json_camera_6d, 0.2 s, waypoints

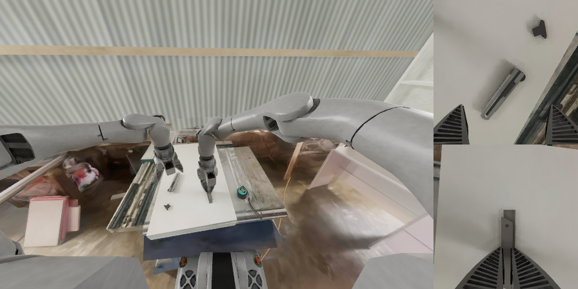R -44 258 698, 0 84 55, -96 15 -23, 11. L -256 169 689, -13 69 71, -87 27 -42, 119. Base. Camera 674, 0 -84 -55
{"right": {"position": [-0.044, 0.258, 0.698], "rotation": [0.272, 0.525, -0.807, -0.962, 0.151, -0.226], "gripper": 0.011}, "left": {"position": [-0.256, 0.169, 0.689], "rotation": [0.484, 0.671, -0.562, -0.866, 0.274, -0.418], "gripper": 0.119}, "base": [0.000, 0.000, 0.000]}

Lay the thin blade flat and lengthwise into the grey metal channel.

{"right": {"position": [-0.045, 0.258, 0.698], "rotation": [0.275, 0.524, -0.806, -0.962, 0.153, -0.228], "gripper": 0.009}, "left": {"position": [-0.256, 0.169, 0.688], "rotation": [0.485, 0.670, -0.563, -0.866, 0.275, -0.418], "gripper": 0.119}, "base": [0.000, 0.000, 0.001]}
